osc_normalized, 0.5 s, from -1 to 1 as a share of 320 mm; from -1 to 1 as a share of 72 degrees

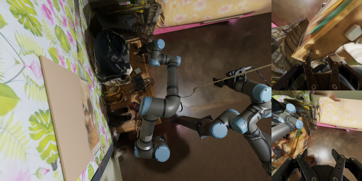R 372 -288 430, 48 -1 -88, -2 -100 0, 88. L 833 83 65, 27 41 -87, -66 74 14, 64. Camera 390 283 1419, 10 -4 -99, -36 -93 0

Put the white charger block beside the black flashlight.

[0.000, 0.000, 0.000, 0.000, 0.000, 0.000, -1.00, -0.326, 0.068, 0.069, -0.076, -0.017, 0.525, -0.44]
